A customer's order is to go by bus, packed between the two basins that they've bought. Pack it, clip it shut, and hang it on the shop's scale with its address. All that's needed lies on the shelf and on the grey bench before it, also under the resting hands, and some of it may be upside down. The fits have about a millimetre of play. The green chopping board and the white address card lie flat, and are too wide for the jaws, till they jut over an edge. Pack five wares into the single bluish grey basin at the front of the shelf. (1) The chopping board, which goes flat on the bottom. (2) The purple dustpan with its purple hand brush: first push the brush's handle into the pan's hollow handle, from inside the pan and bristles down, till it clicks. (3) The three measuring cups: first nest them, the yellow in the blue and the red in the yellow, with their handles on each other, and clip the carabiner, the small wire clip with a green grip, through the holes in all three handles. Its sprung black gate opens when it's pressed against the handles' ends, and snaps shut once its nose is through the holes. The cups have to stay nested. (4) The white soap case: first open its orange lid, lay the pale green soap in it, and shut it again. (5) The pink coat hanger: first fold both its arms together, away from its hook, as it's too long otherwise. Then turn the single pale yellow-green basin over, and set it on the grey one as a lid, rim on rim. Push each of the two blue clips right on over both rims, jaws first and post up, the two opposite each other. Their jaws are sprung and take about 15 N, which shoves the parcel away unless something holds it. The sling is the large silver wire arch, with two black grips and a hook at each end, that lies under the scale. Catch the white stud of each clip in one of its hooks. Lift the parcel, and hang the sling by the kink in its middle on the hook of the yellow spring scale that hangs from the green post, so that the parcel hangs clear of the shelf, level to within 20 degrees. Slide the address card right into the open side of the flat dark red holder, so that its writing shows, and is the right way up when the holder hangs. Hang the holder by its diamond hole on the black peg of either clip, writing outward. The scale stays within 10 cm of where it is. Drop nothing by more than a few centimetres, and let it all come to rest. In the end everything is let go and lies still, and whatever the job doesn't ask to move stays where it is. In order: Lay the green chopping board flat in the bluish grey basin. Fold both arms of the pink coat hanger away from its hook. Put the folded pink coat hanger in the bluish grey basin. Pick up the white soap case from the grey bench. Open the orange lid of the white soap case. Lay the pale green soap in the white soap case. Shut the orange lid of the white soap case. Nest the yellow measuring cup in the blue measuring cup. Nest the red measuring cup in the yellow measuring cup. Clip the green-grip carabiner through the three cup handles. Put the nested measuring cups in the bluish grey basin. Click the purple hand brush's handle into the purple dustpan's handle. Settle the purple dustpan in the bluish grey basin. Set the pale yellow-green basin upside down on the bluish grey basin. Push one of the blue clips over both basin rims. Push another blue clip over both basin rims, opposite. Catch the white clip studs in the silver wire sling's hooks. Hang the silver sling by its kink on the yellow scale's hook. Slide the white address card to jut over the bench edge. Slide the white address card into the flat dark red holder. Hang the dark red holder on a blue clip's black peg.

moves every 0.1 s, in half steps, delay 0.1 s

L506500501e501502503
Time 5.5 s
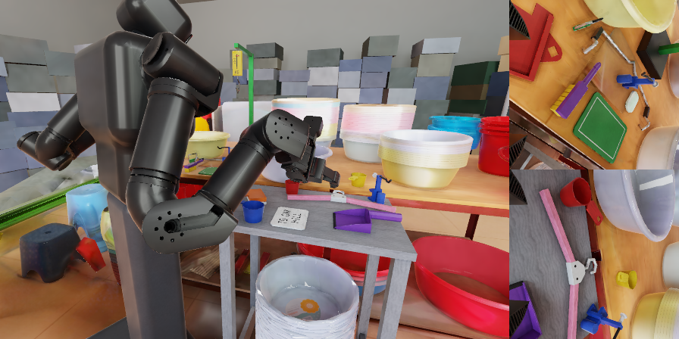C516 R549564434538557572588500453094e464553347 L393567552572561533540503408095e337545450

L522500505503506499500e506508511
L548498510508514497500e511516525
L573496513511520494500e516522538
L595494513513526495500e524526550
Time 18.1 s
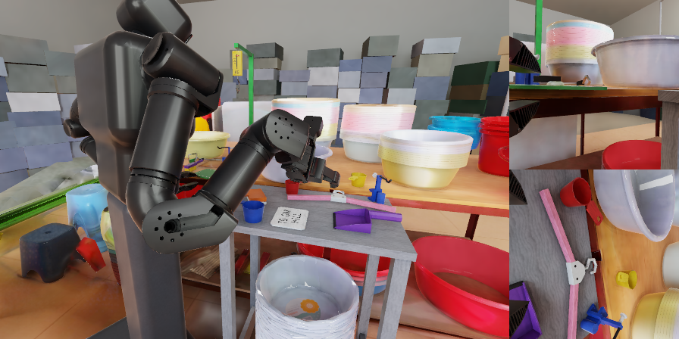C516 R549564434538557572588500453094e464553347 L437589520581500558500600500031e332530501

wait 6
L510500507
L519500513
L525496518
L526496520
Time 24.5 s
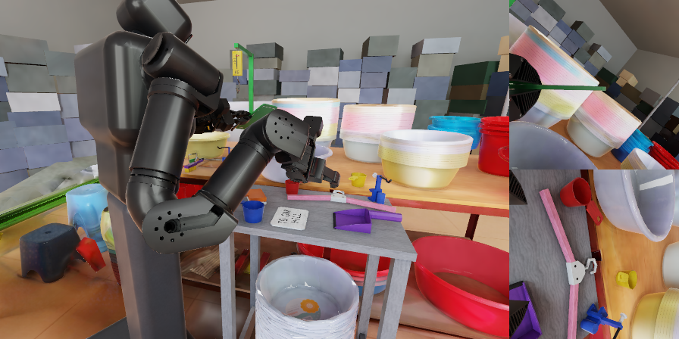C516 R549564434538557572588500453094e464553347 L503526537584500554533580450005e374547511

L643592469492534542495e602470545
L636588470496534544495e606456547
L620580481499532548495e607442545
L598568491501528548495e604430542
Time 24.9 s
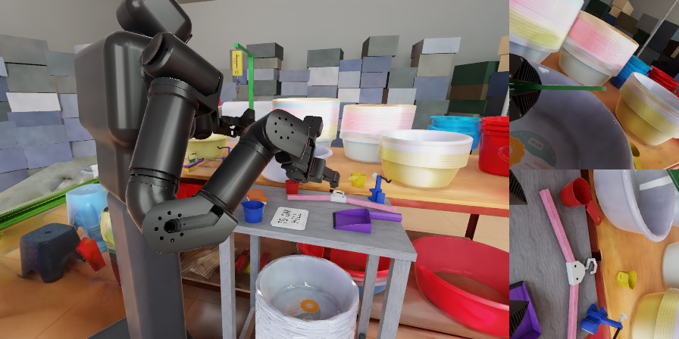C516 R549564434538557572588500453094e464553347 L531547529589533530490580441005e394539519

L576550505503522547495e596422536
L555534520504516545495e586420529
L536514531505510537495e572422521
L522502538506506531495e554432515
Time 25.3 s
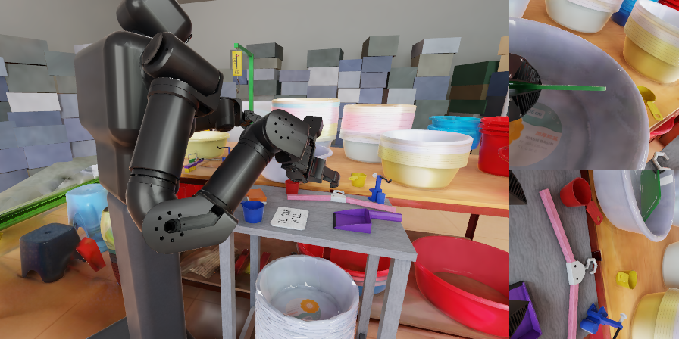C516 R549564434538557572588500453094e464553347 L542556531577561519456571445005e411525525

L512498532505504524495e540446509
L508494521503500512495e524468504
L504496511e510486502
hold
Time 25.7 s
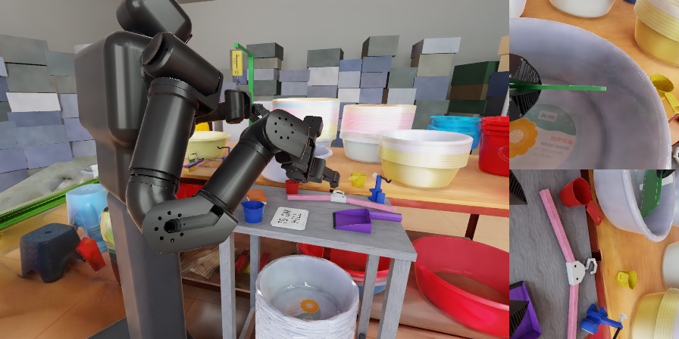C516 R549564434538557572588500453094e464553347 L544556535570569519448567447005e417517526

hold
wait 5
L500512500
L500524500
L499522497
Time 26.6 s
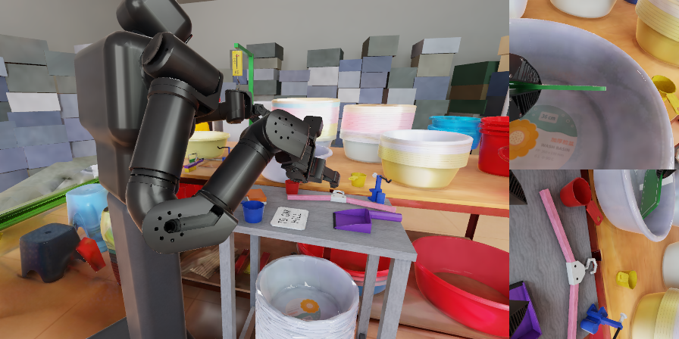C516 R549564434538557572588500453094e464553347 L544558536570569520448568447005e418517526

L497524497
L499526497
L499524497
L499524497
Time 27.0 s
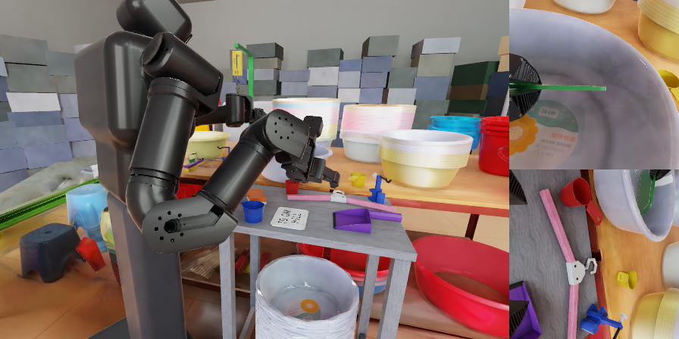C516 R549564434538557572588500453094e464553347 L544562536569569520448567447005e417519525

L499528497
L496524498
L499522497
L501526498
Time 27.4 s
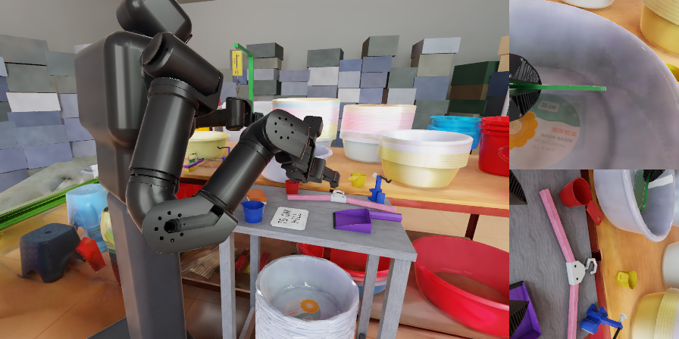C516 R549564434538557572588500453094e464553347 L544565536570569520448567447005e417521525

L499524497
L500510500499502502514
L505496502500502500511
L505496504500500500509
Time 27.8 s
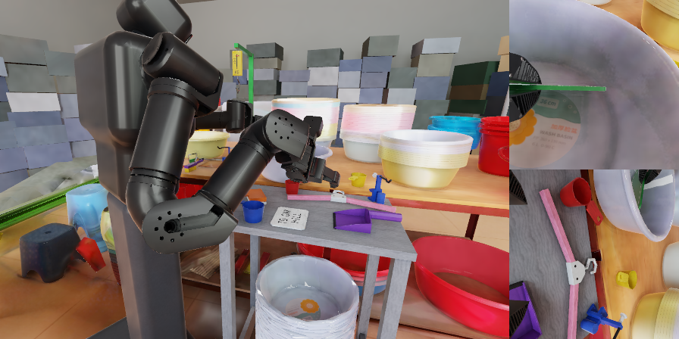C516 R549564434538557572588500453094e464553347 L544568536570569519448567448012e417521524

hold
L494510493493500506508
L488520488487500514508
L491516491491500511506
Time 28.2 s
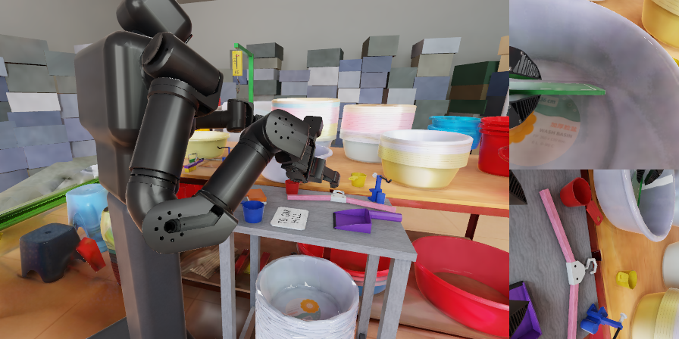C516 R549564434538557572588500453094e464553347 L543570535566573516444562444020e418521524

L492516494489500510510
L489526491485500513508
L493518495489500510506
L495520496491500511510
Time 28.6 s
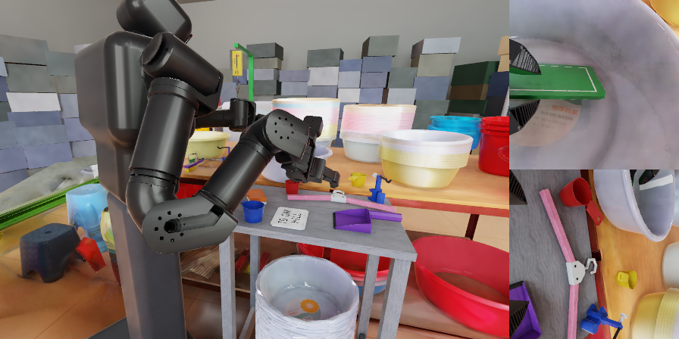C516 R549564434538557572588500453094e464553347 L541574533560579510440553440029e421520523

L493524495488500512508
L493524495489500510506
L496524498489500510510
L497528497488500512508
